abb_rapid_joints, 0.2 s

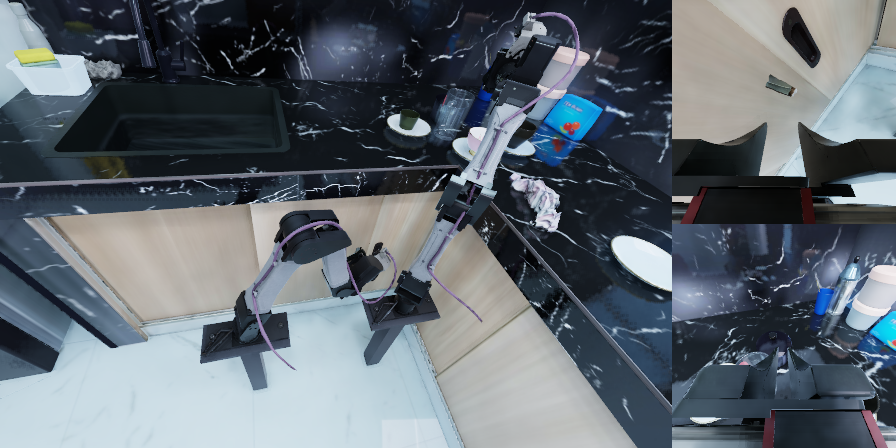R joints -43 103 143 -39 -26 0, 383 -487 189, 96 -29 3, -29 -96 1, 15. L joints -79 118 40 40 -42 16, 195 -123 -383, 78 -44 -45, -63 -48 -61, 49. Camera -331 150 416, 65 -24 -72, -22 -97 11
T_ROB_R: MoveAbsJ [-43.2,103.3,143.4,-38.6,-26.3,0.3], vmax, fine, tool0;
T_ROB_R: g_MoveTo 14.8;
T_ROB_L: MoveAbsJ [-78.7,117.6,39.7,40.4,-42.3,15.7], vmax, fine, tool0;
T_ROB_L: g_MoveTo 48.8;

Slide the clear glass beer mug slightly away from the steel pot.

T_ROB_R: MoveAbsJ [-38.9,99.0,142.3,-42.4,-17.0,0.4], vmax, fine, tool0;
T_ROB_R: g_MoveTo 55.1;
T_ROB_L: g_MoveTo 49.7;
